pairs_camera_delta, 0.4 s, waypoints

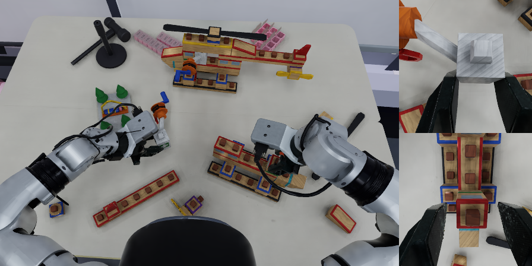R 163 57 589, -22 31 93, 39 -84 37, 49. L -104 25 671, 62 3 79, 44 82 -37, 31. Camera 700, 0 -42 -91

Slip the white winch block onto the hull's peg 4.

R: position x=+31 y=+10 z=-22 rotation rx=-2.7 ry=-9.0 rz=+3.2 grip=+6 | L: position x=+49 y=-16 z=-51 rotation rx=+0.0 ry=+5.1 rz=+8.7 grip=-31
